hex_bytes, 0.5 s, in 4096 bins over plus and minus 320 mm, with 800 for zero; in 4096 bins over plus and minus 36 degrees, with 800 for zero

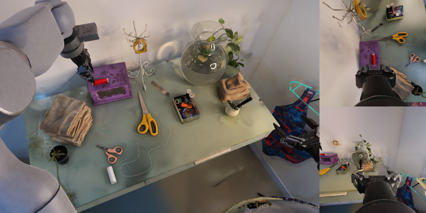R 425 717 395, -29 26 92, 95 0 30, 102. L -236 691 553, 8 98 19, 23 17 -96, 42. Camera 846, 0 85 53, 100 0 0

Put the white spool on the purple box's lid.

80080080080080080000080180D7FE80F7EC82E96E
